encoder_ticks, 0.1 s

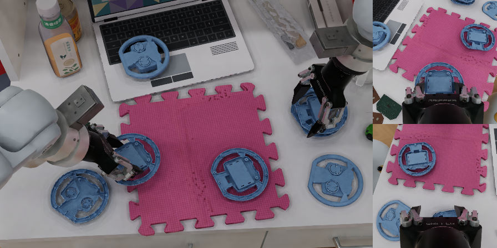R joints 9 57 -62 52 14 -4 -73, 589 -225 67, -5 29 -96, 99 15 0, 73. L joints -2 -44 62 -81 -54 38 28, 553 99 59, 20 -46 -87, -89 -46 4, 64. Camera 86 59 1007, 48 -6 -87, -13 -99 0
2151,2697,1337,2643,2211,2000,1223,73,2030,1544,2755,1122,1433,2485,2367,64

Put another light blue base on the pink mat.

2157,2704,1332,2620,2203,2000,1220,74,2005,1511,2786,1153,1421,2475,2364,52
